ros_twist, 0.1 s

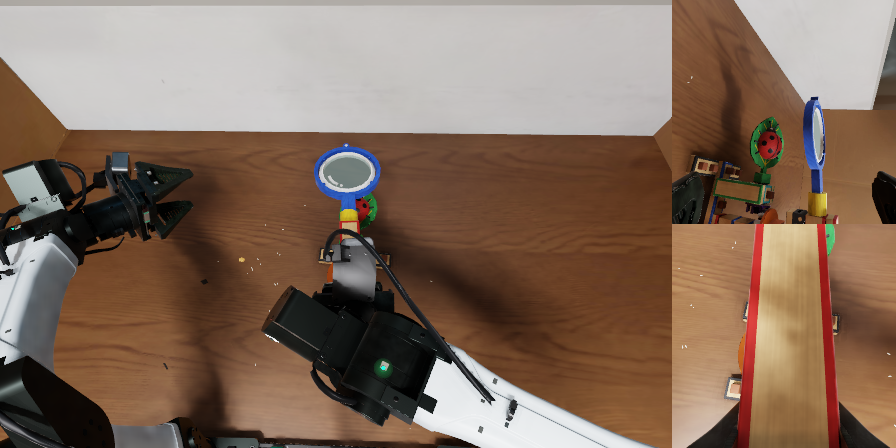R 239 -3 232, 69 2 -72, 5 -100 2, 31. L 394 279 255, 65 -69 -32, 12 -32 94, 79. Camera 54 4 754, 49 3 -87, 3 -100 -2

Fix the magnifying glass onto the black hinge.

right_twist: {linear: {x: 0.003, y: 0.005, z: -0.001}, angular: {x: 0.02, y: -0.01, z: -0.20}}
right_gripper: {position: 0.000}
left_twist: {linear: {x: 0.000, y: 0.000, z: 0.000}, angular: {x: 0.00, y: 0.00, z: 0.00}}
left_gripper: {position: 0.080}
